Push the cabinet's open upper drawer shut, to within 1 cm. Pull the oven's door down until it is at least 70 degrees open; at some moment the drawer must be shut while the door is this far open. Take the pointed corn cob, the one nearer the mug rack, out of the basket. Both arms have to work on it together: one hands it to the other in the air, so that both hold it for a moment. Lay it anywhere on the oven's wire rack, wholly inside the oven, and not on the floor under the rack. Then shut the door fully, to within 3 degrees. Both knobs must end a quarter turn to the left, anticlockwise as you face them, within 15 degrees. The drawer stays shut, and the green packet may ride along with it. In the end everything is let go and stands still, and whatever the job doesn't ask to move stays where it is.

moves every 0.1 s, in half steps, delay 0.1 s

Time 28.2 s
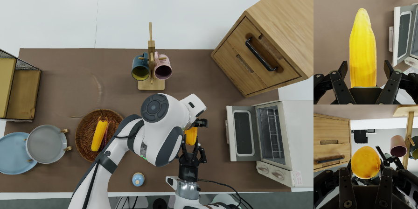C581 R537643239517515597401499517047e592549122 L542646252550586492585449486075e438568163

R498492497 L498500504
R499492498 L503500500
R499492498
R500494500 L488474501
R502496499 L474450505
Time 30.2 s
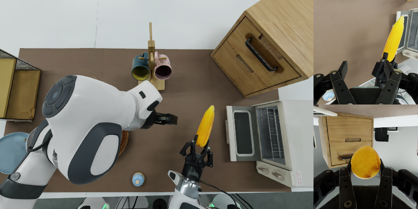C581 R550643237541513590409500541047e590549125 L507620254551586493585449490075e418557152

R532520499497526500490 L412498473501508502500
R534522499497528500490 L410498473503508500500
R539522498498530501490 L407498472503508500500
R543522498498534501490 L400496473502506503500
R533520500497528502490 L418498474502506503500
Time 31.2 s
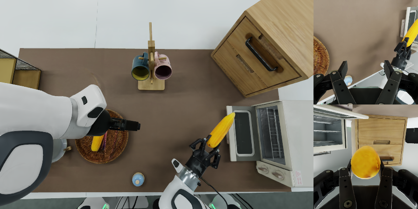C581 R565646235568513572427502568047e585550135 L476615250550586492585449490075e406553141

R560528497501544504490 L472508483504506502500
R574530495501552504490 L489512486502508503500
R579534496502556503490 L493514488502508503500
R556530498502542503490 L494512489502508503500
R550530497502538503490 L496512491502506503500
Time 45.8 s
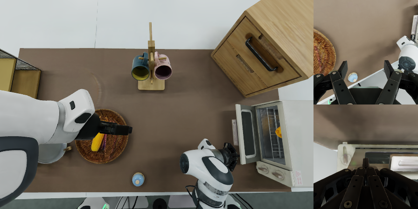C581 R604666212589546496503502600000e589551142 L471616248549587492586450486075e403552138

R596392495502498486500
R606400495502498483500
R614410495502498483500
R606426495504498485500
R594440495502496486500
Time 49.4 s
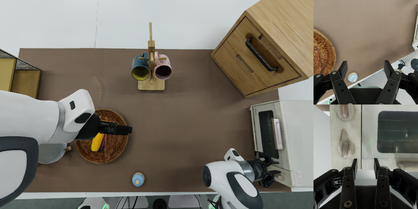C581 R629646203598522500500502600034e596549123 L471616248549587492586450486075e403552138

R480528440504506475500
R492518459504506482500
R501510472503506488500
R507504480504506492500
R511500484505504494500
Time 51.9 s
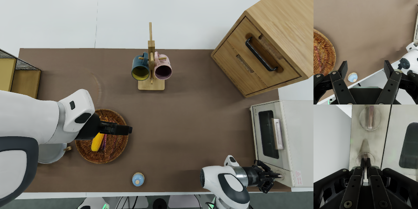C581 R634651194600509498501516599006e593549131 L471616248549587492586450486075e403552138

R497500500384490502494
R497500500381490502493
R497500500381488502493
R497500500380488500493
R496500498380488500493
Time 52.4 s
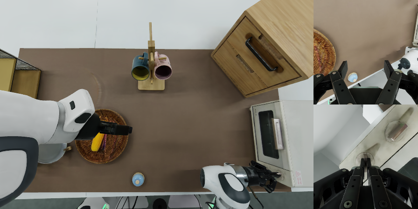C581 R634651194600509497495575566007e594549131 L471616248549587492586450486075e403552138

R496500498380488500493
R496498498412492499493
R496498498444494499493
R496498498470496497493
R496498498482498499493
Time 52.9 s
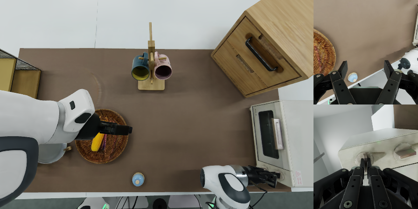C581 R634651194600509498491598519007e594549131 L471616248549587492586450486075e403552138

R496498498486498498493
R496498498489498498493
R496498498492498499493
R496498498493500498493
R496498498493500498521
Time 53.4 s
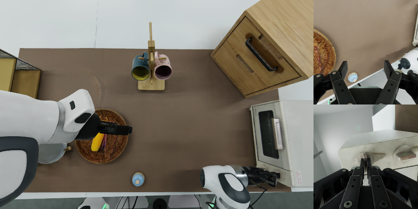C581 R634651194600509498491599514007e594549131 L471616248549587492586450486075e403552138

R496498498495500496521
R496498498495500496521
R498498497496500498510
R502498496
R504496495
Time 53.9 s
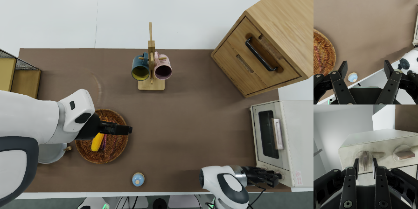C581 R633652195600509499491599513028e594549131 L471616248549587492586450486075e403552138

R502498496
hold
hold
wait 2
R483498498
R464496499
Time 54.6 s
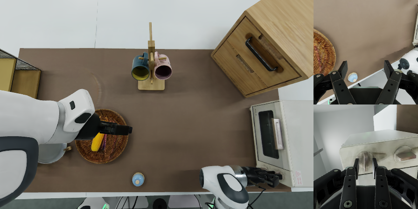C581 R634651194600508498492599512028e594549131 L471616248549587492586450486075e403552138

R448494501
R436494505
R450496507539504498500
R468498507579506498500
R484502505612510496500
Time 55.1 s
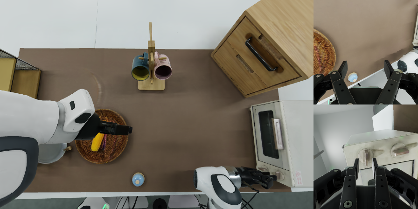C581 R626650194600509498492598520028e592549132 L471616248549587492586450486075e403552138

R491502502628512497500
R494502499635514496500
R496502501640514497500
R497524502617514502506
R498548501592512509506
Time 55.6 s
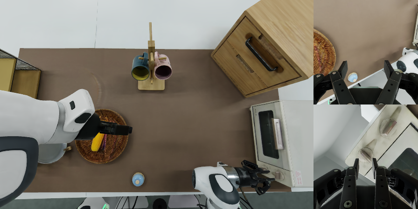C581 R625651194600509498497557582028e591549133 L471616248549587492586450486075e403552138

R498572504572512513506
R498586504565510516500
R504590502559510518500
R508586501553510518500
R511572502544508515500
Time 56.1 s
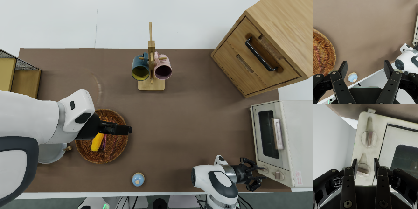C581 R625661194599517497500517598034e590550138 L471616248549587492586450486075e403552138

R522552503530504510500
R531536504520502507500
R535526506515500504500
R533522508512498503500
R528520507511498504500
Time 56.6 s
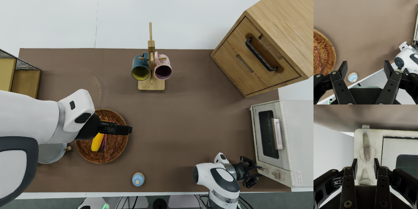C581 R628668193598521495504505600034e590551143 L471616248549587492586450486075e403552138

R526520505511496504500
R526518505508496504500
R528516507508496504500
R525516506508496504500
R518514507508496504466
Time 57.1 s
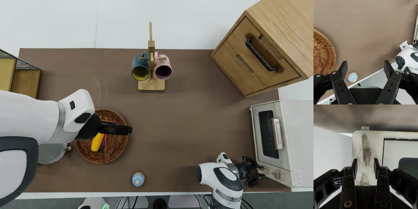C581 R632669193598521495504504600034e590551143 L471616248549587492586450486075e403552138

R512512506508496504466
R509512506508496504467
R508512507508496504483
R507512500508498504493
R507512500508498504493
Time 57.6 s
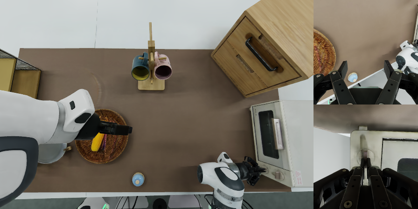C581 R633669194598521496503504600007e591551143 L471616248549587492586450486075e403552138

R507512500508498504493
R507512500505498504493
R507512500505498504493
R507512500505498504493
R507512500505498504493
R507512500469490506493
R507512500432482506493
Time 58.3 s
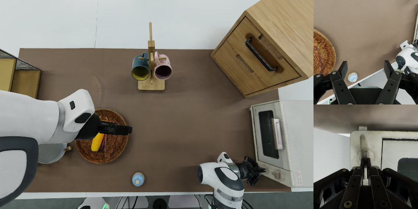C581 R633669194598521496503504600007e591551143 L471616248549587492586450486075e403552138

R507512500400476507493
R507512500385472506493
R508512497378472507493
R508510497375470506493
R508510494375472506493
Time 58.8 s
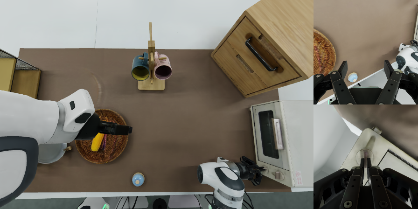C581 R633670195598521497489560579008e591551143 L471616248549587492586450486075e403552138

R507508492374472505492
R507506490374472505492
R507504490372472503492
R506502488408480501492
R506500488446488501492
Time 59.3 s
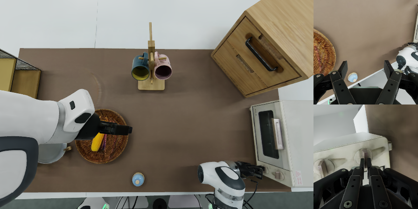C581 R633671196597522498478597512008e591551144 L471616248549587492586450486075e403552138

R506498488473494500492
R506498488484498499492
R506498488490498500492
R506498488493498498492
R506498488
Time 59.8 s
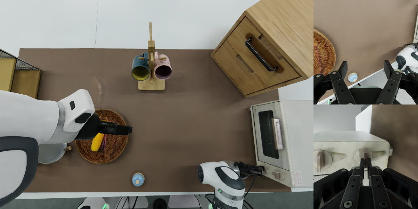C581 R633671196597523498477597496008e591551144 L471616248549587492586450486075e403552138

R506496488
R506496488494500499520
R506496488496500498520
R506496488496500498520
R504496492497500500510
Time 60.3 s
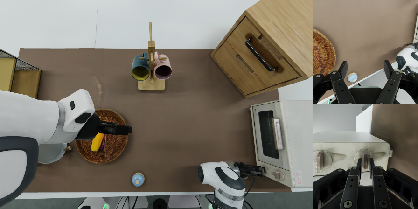C581 R633671195598522498478597495023e591551144 L471616248549587492586450486075e403552138

R502496499
R498494504
R496494505
R495496504
R497496502
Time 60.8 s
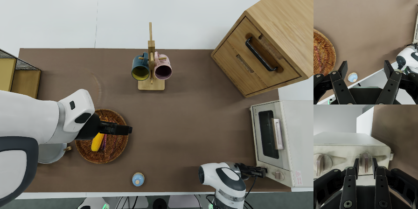C581 R634671194598522498478597493028e591551143 L471616248549587492586450486075e403552138

hold
hold
R473496498
R447490500
R423476508500500500532
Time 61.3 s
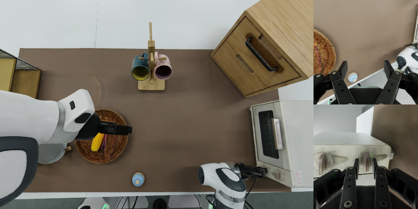C581 R633670194597522497478597494028e591550142 L471616248549587492586450486075e403552138

R410464517502498499532
R414460522502498499531
R403446530500500500518
R392432536500500500505
R416446531
